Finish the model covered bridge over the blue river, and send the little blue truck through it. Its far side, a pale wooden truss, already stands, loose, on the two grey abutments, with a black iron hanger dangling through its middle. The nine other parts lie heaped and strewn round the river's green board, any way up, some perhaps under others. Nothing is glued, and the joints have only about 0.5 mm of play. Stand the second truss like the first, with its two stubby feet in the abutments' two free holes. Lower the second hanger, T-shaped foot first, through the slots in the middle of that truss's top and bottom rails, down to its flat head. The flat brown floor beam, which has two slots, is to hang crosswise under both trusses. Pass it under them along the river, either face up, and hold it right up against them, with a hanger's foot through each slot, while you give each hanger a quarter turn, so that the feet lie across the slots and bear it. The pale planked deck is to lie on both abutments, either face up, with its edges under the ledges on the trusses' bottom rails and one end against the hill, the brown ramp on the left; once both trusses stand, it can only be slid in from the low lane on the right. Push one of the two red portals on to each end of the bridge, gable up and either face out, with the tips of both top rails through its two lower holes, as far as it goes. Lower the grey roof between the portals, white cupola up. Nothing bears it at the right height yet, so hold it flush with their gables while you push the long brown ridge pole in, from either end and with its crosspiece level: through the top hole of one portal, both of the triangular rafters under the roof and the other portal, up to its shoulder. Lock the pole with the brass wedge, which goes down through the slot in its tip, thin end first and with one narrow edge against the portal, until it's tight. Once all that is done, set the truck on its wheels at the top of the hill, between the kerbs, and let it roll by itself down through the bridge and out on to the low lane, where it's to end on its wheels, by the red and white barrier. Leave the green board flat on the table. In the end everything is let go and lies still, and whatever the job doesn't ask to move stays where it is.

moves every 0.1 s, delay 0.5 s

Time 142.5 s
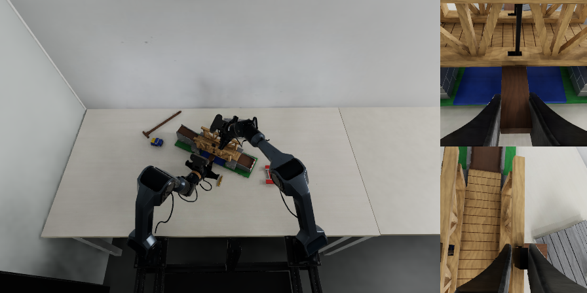C558 R497737414458580543543476587013 L485757391538548579590502456023

R502499502497512503500
R502498503495523507500
R500498502493532510500
R499498501493534511500
R498498500493535512500
R498499499493535513500
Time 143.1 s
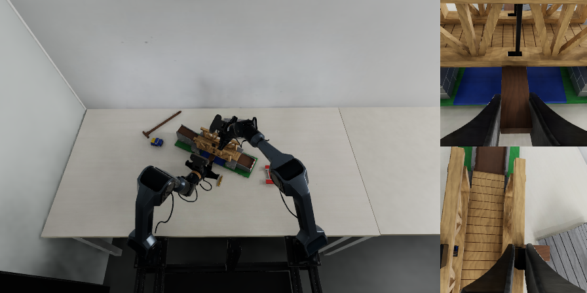C558 R497736414458580543543476587010 L485757391538548579590502456023

R498499499494536513500
R498499498494536513500
R499501498494536513500
R499504497493536513500
